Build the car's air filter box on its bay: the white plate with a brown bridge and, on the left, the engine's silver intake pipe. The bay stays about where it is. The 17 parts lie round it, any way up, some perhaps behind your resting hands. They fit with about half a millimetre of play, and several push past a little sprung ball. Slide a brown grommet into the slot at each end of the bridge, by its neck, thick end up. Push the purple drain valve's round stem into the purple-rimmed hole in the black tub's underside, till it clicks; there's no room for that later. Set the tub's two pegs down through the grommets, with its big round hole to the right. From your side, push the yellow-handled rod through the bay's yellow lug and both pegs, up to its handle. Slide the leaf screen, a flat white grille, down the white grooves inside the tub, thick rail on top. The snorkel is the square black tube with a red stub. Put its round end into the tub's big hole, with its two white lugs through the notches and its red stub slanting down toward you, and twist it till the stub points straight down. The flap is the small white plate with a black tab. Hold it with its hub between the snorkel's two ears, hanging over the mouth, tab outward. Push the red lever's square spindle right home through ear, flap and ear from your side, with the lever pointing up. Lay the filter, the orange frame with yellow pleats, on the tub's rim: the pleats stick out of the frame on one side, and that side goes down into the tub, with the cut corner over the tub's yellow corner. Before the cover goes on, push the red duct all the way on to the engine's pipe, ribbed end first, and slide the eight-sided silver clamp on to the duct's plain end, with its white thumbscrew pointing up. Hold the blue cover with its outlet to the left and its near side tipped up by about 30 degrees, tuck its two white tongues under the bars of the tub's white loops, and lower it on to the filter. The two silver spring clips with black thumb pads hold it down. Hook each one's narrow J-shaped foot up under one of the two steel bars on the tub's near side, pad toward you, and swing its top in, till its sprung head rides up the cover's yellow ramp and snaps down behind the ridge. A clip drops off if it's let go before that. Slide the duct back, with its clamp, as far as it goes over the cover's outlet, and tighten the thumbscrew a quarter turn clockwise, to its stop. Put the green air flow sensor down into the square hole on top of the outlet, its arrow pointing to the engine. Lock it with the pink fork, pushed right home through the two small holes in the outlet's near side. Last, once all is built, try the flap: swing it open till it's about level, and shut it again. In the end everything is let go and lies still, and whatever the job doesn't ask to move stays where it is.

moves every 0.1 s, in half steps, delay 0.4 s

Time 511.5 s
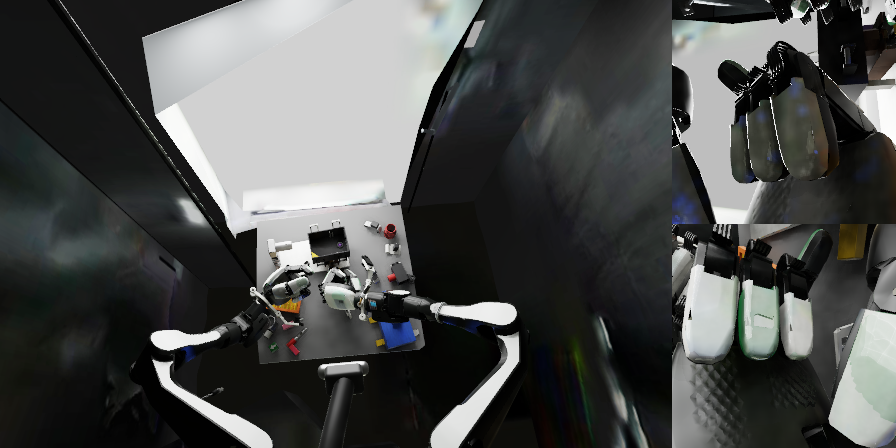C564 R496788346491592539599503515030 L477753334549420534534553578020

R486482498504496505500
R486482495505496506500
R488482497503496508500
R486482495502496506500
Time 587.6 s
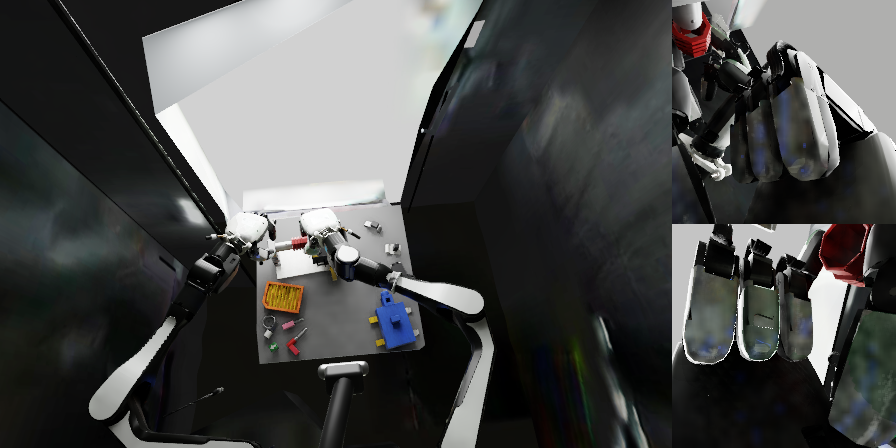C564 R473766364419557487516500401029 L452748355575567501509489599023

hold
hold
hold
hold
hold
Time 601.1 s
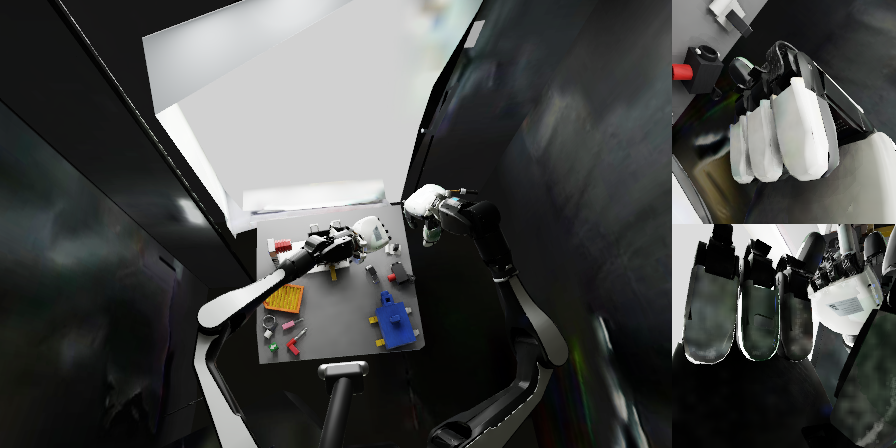C564 R554739358455579458541476412046 L522771359530591472581490558045

R540530497 L544522485501512502500
R519514498 L535520486501510502500
R506502501 L528520487502510503500
R498498501500498500500 L525522486502508503500
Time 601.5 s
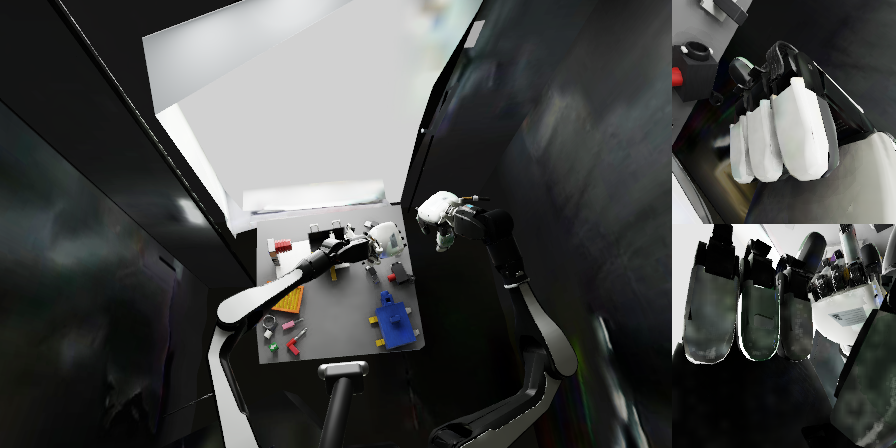C564 R564746357456579458541475412046 L532775357525593474587490549045

R496498501 L520520487502508503500
R496498501 L520516487501506502500
L517512490501506502500
L514512492
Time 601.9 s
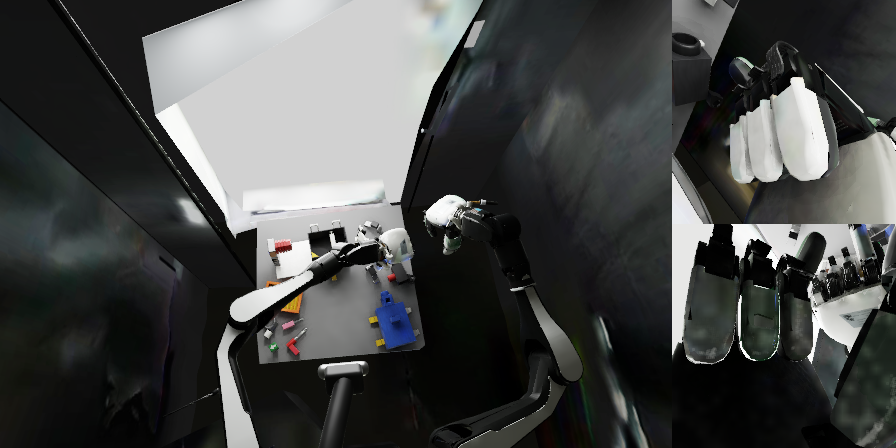C564 R568749357456579458539475412046 L538779355521594475590491542045

L512512493500504500500
L509506496
L505500496
hold
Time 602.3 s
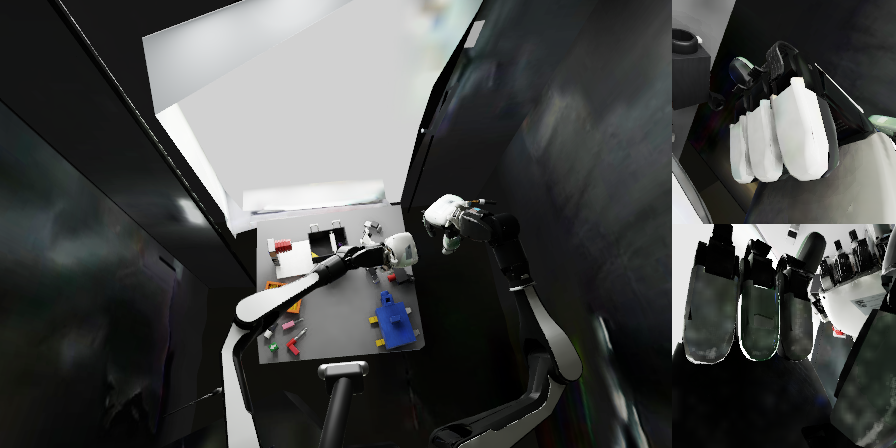C564 R567749357456579458540475412046 L541781354520595476592491539045

hold
hold
hold
L502516493
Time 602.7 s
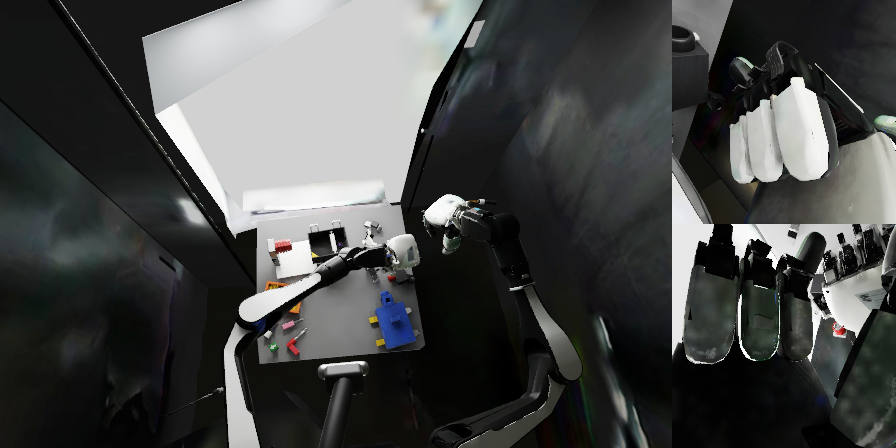C564 R567749357456579458540475412046 L542782353519595476592491537045

L504528489
L504528489
L504526492496500501500
L503522498
L501518502
L502514499
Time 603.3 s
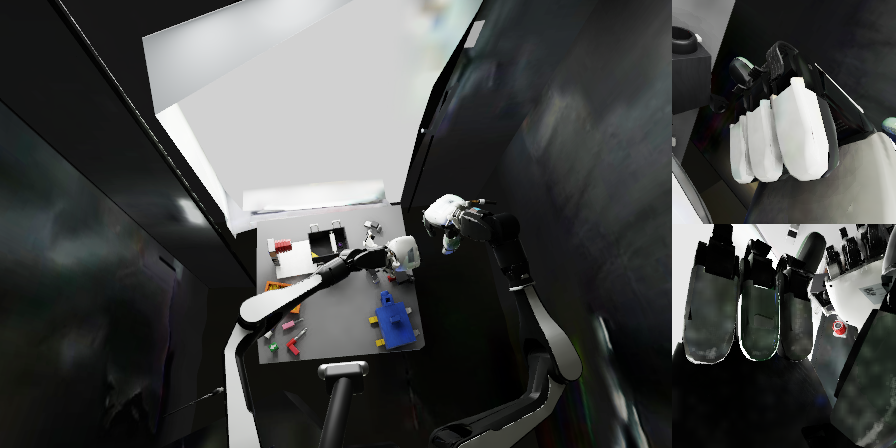C564 R567749357456579458540475412046 L543785352519595475593491537046

L502514499
L500518497
L500516497
L502506499
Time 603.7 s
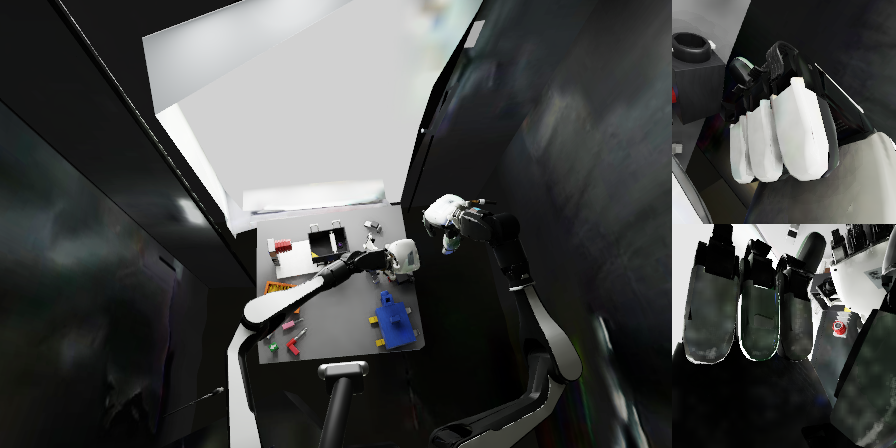C564 R567749357456579458540475412046 L543788352519595475593491537046

L502498503500502500500
L502496503502502499460
L501498502500500500460
L500500500500500500467
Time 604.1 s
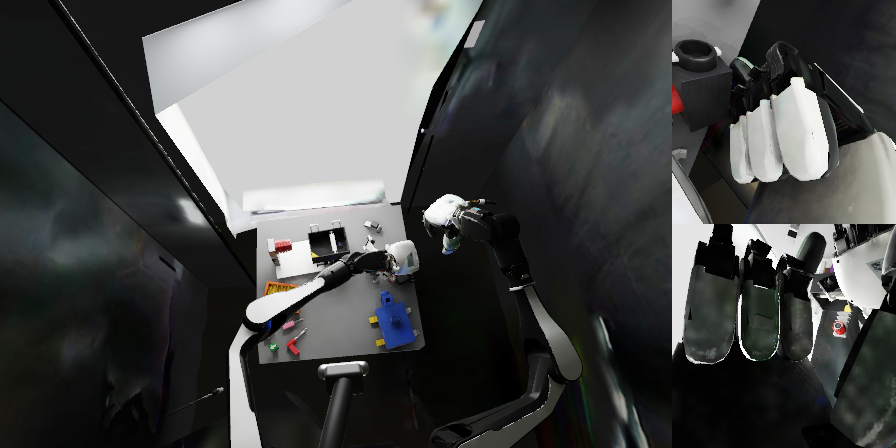C564 R567749357456579458540475412046 L543790352519595475593492537046

L500500500500500500472
L500500500500500500472
L500500500500500500472
hold
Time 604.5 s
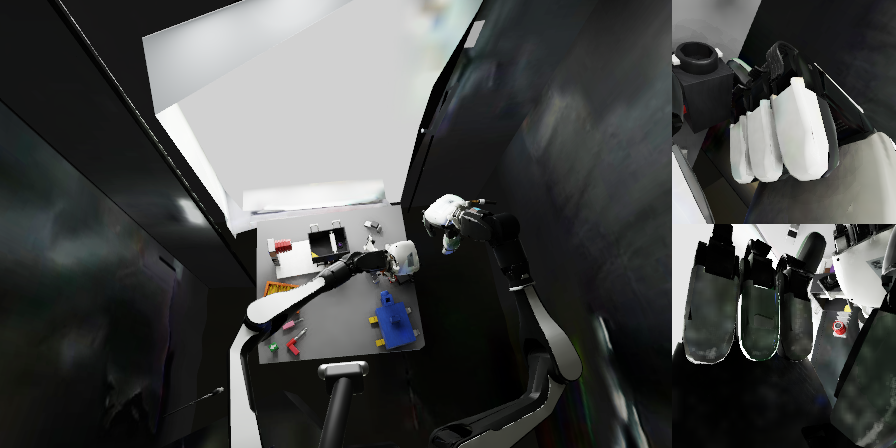C564 R567749357456579458540475412046 L543791352519595474593492536033

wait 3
L497476502503500498490
L492450506505500496490
L494426502507504492490
L491416504513506490490
L488432504511504492490
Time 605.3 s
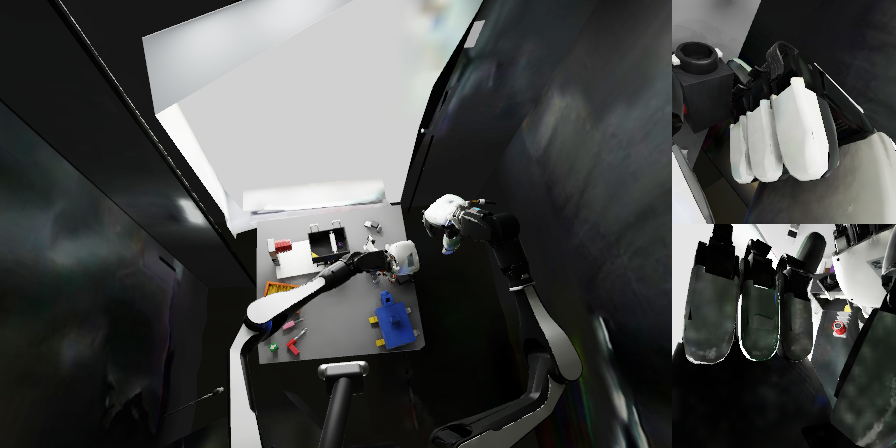C564 R567749357456579458540475412046 L543790352519595474593492536033

R493500498502504509500 L485436504513500490490
R487500492503506520500 L483428508515496486490
R488500491504508522500 L482430509513496488490
R494502489503510520500 L478426514515492486490
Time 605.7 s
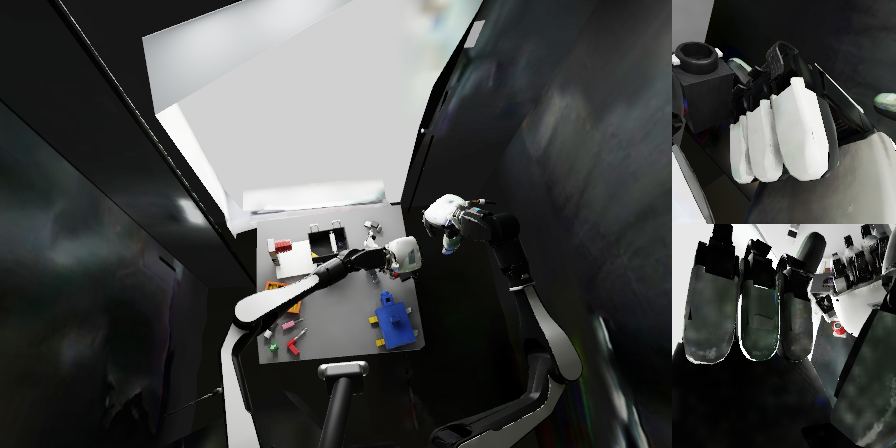C564 R567749357456579458540475412046 L543778351522595478593486533033

R490502490503512520500 L475426517518488487490
R489500488501510522500 L475432514516488488490
R488500487500510520500 L471432512518486487490
R485500486500512523500 L468430511518484487490
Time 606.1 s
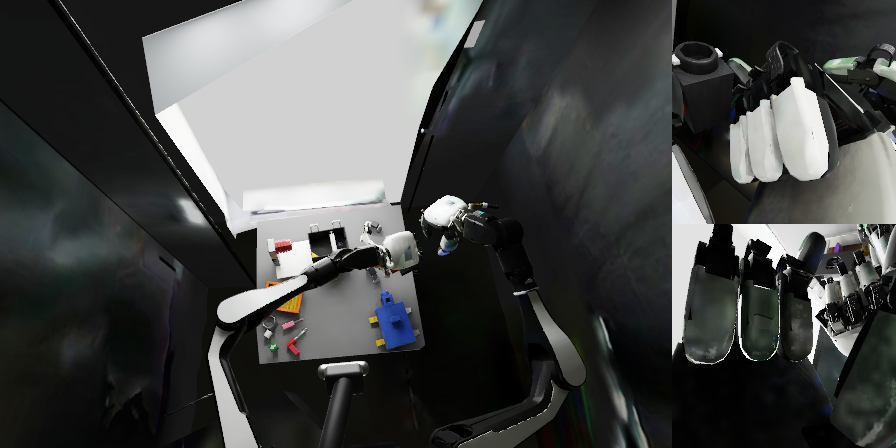C564 R564748356444573461539482410046 L541764353531595489591474532033

R485500486500510520500 L470436507515486486490
R485500484499512518500 L462436506518486487490
R482498483498514521500 L455436504519484486490
R484500485497512520500 L455444504519486488490
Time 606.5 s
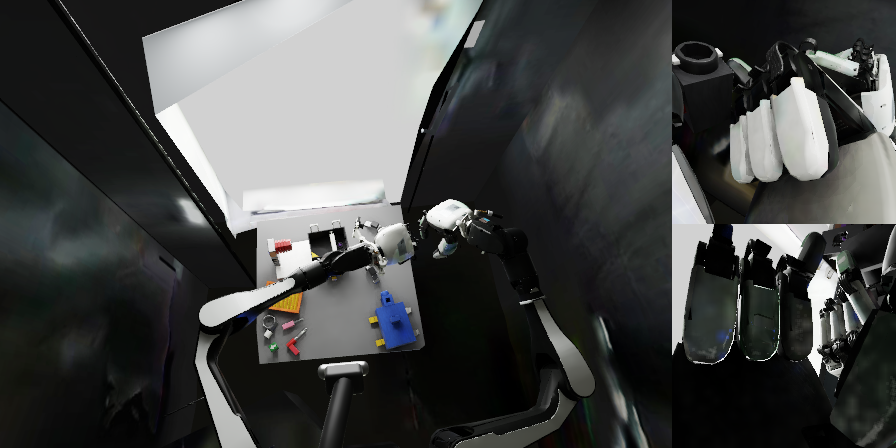C564 R560748354431563466535488407046 L536751355539592502585463537033

R482500483496512518496 L449448499517486490490
R481500482494514519500 L444446489517484490490
R481498482495512516500 L446450485517484490490
R481500482493514518500 L444466472513486488490
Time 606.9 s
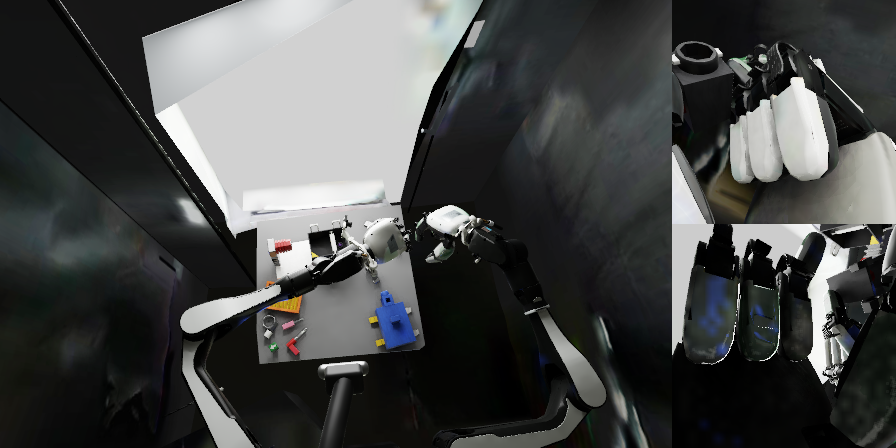C564 R555747351420552470530492405046 L530740356546587516578452540033

R478498481493516518500 L439482459512486489490
R481500482492514516500 L440490457510488490490
R482500483494512515500 L449516456505492494490
R480500483492516516500 L455536454503494498490
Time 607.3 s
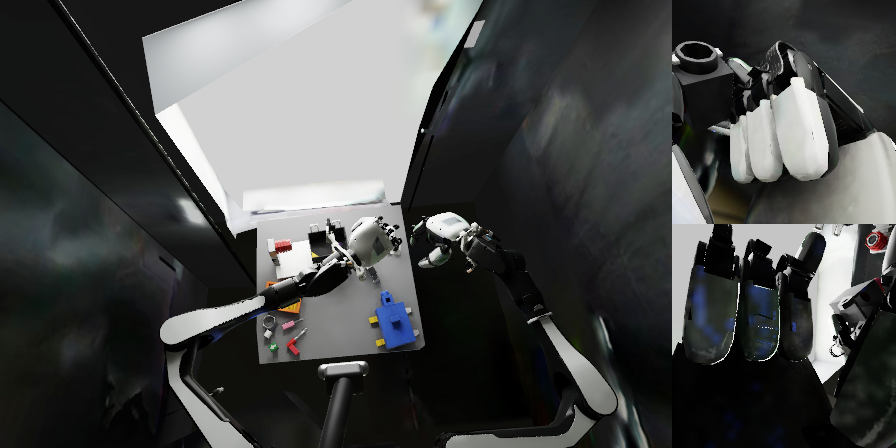C564 R551747348412541475523491403046 L522731354549582528571443541033

R480500483491514514500 L462544456
R477500480490516517500 L479522476
R474498479488520521500 L491502494
R472498476487524522500 L497492502
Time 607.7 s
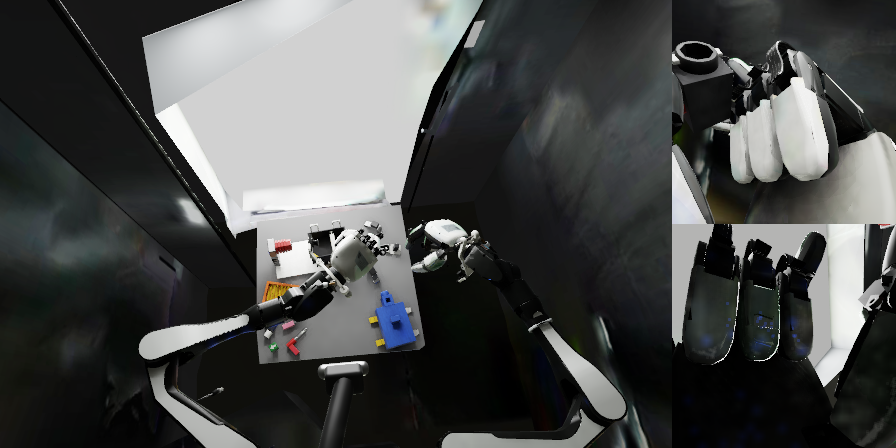C564 R547746345406528482515488402046 L513731347552577536565436542033

R473498478486524521500 L498494501
R474500479487522520500
R474500482487522520500
R474500482487524520500
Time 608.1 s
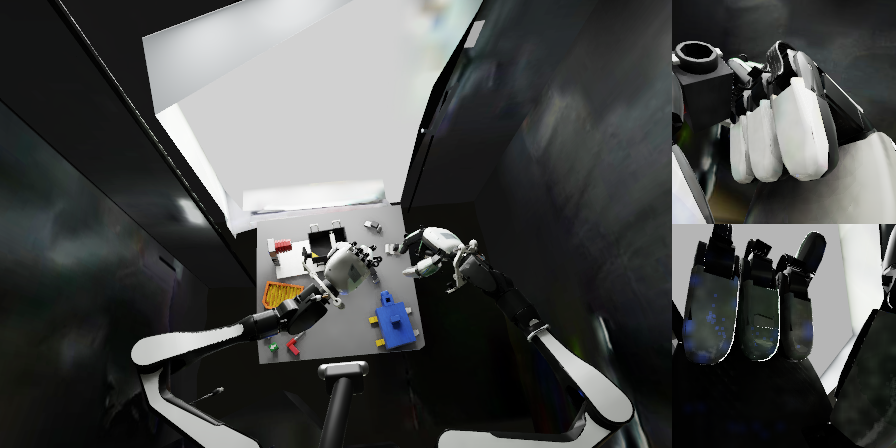C564 R541746341401512494503480402046 L509736342552578536565437543033

R474500482487524520500
R471500482486524521500
R471500482486522521500
R472500483484522522500
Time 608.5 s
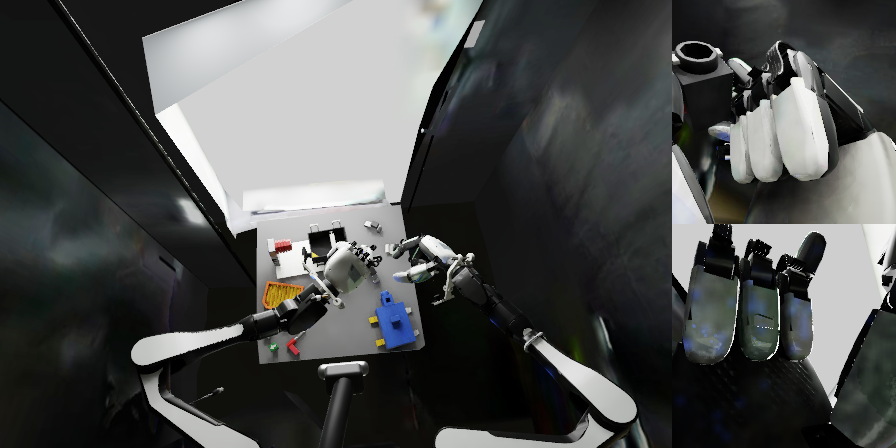C564 R536745338400499508493472404046 L509736342552578536565437543033

R475500487484522519500
R476500491484524519500
R473498491486524521500
R471494492487522522500
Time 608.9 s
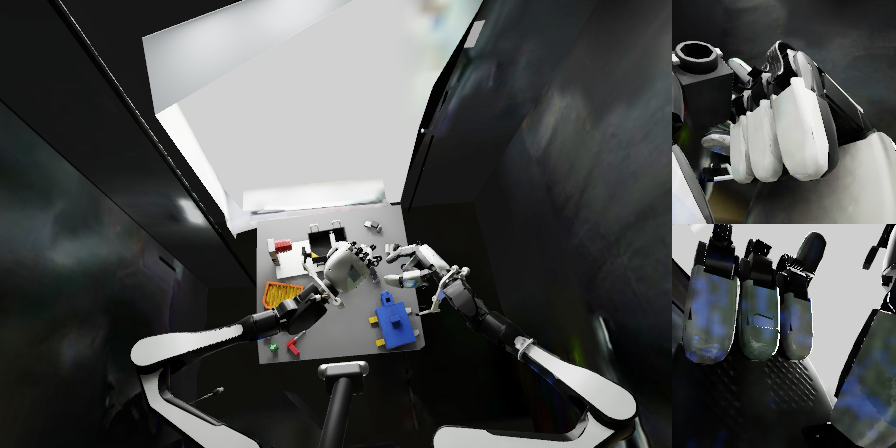C564 R530744335405484527482459411046 L509736342552577537565437543033

R470490493488522524500
R472492496487522522500
R474496495484522522500
R475496497484520522500
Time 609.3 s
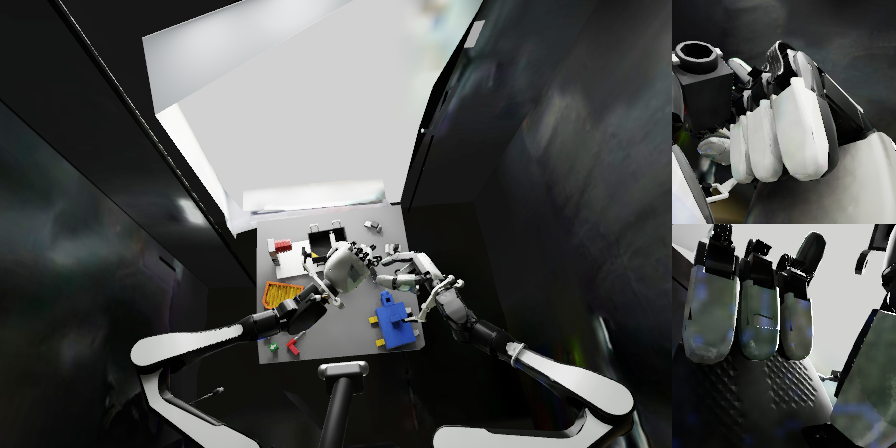C564 R526744334414475544474447419046 L509736342552577537565437543033

R478496497486518518500
R484496499490512513500
R486496501491512512500
R485496504491514514500
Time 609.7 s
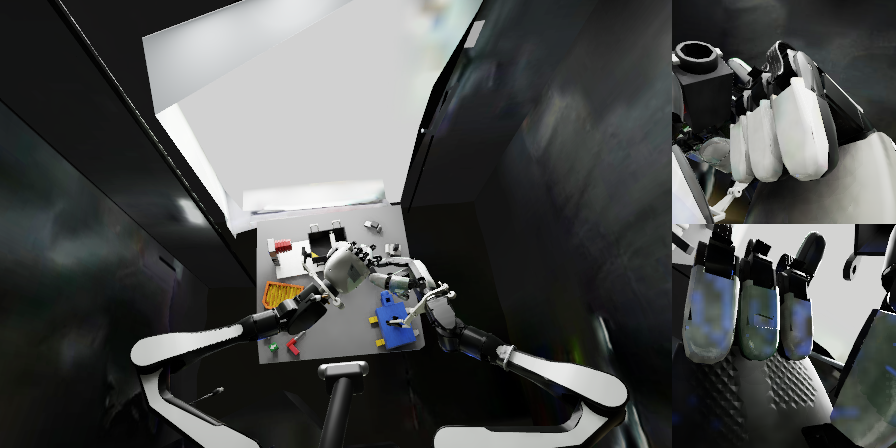C564 R522742334427467560471435430046 L509736342552577537565437543033

R482498503491514514500
R487502500493508508500
R496504498
hold
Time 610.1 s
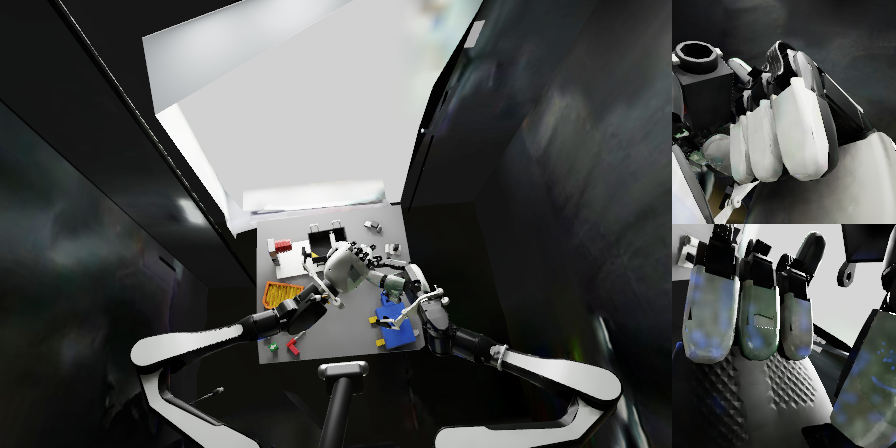C564 R520741334436465568471429436046 L509736342552577537565437543033

hold
hold
hold
R494492512502502496500
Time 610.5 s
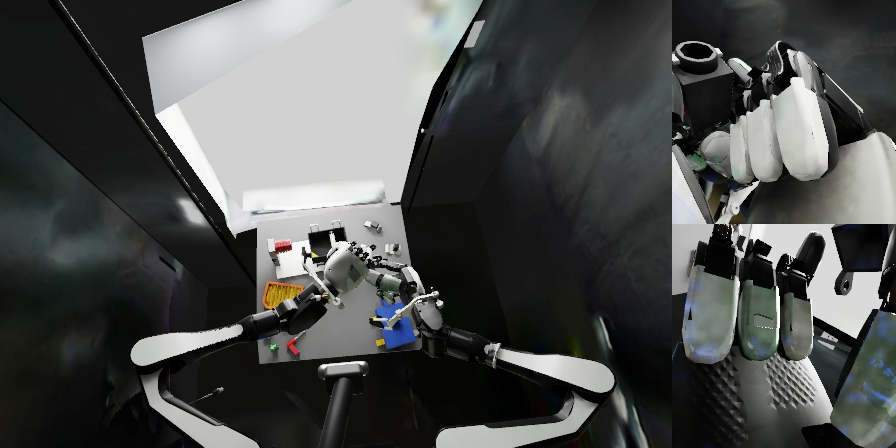C564 R518741335441465573472425441046 L509736342552577537565437543033

R484482522502502496500
R480480523
R480486517
R487494512
R490494513
R488496511
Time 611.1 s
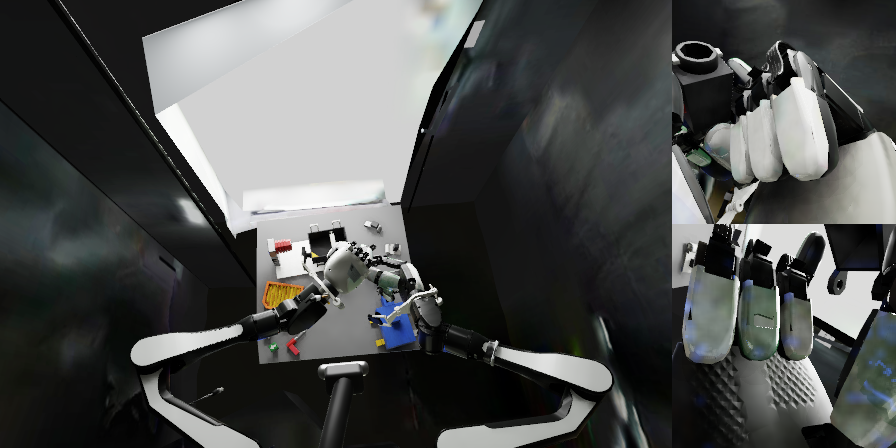C564 R516739337441465573470426440046 L509736342552577537565437543033

R490494513
R490496507
R495498504
R499502498499500498500
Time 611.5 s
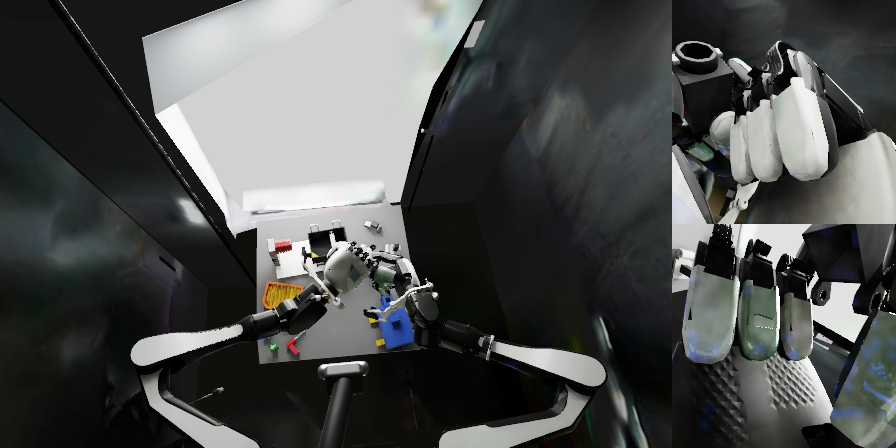C564 R515738339441465573470426440046 L509736342552577537565437543033

R500502500499500498460
R500500500500500500460
R501502502500502500470
R500500500500502500472
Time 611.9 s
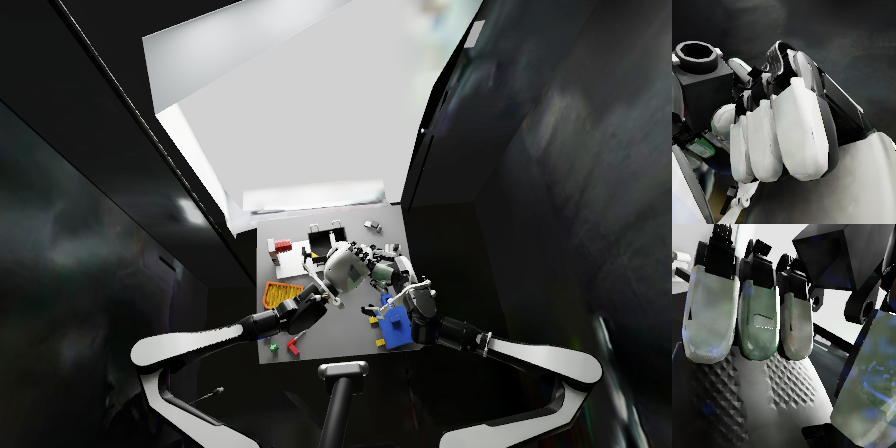C564 R514738341441466573469426440046 L509736342552577537565437543033

R500500500500500500472
R501500502500500500472
hold
hold
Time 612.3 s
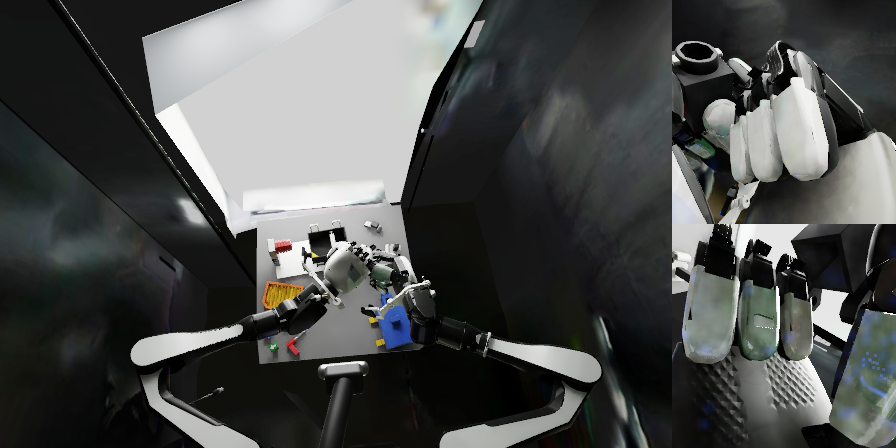C564 R513738340441466573469426440032 L509736342552577536565437543033

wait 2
L500500500500498500527
L500500500500498500527
L502500499502500499523
L503502498500502500513
L502504499498500501509
L500504497498500501506
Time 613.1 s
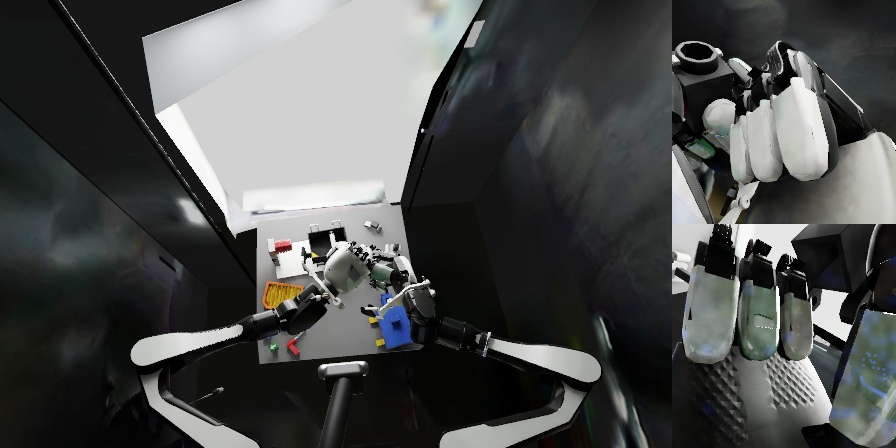C564 R513738340441465573470426440032 L509735343551577537564437543036

L500504497497502500505
L502504496500502500505
L502504499
L492488493
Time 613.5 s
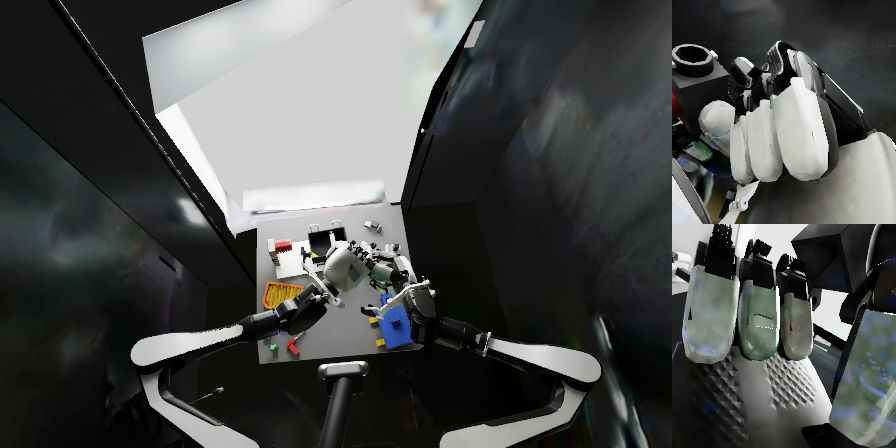C564 R513738340441466573470426440032 L509735343551577538564436543048

L484474485
L477464480
L474464482
L483482488
